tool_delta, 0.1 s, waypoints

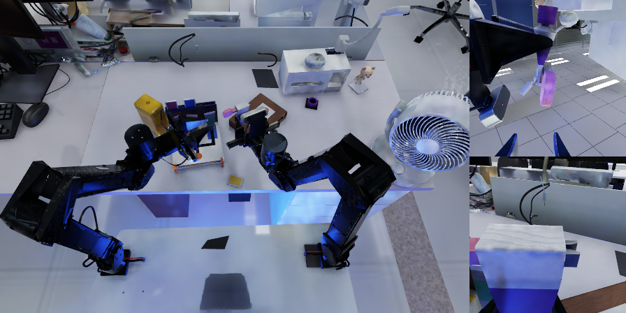R 28 679 507, -45 5 89, 89 1 45, 32. L -73 629 444, 85 0 53, -52 -2 85, 24. Camera 832, 1 88 48, 100 -1 0

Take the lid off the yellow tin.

R490531503500496500493 L501500477502500501501
